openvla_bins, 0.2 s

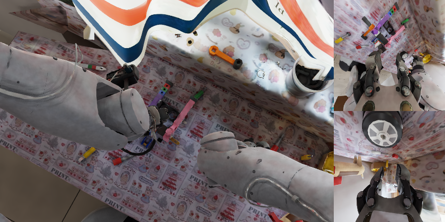R 246 123 948, 55 11 83, -21 -94 26, 33. L -28 21 849, 23 4 97, 92 -33 -21, 35. Camera 1030, 0 -23 -97

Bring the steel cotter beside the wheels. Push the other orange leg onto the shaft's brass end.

144 126 129 129 130 138 72 137 125 127 130 127 139 76
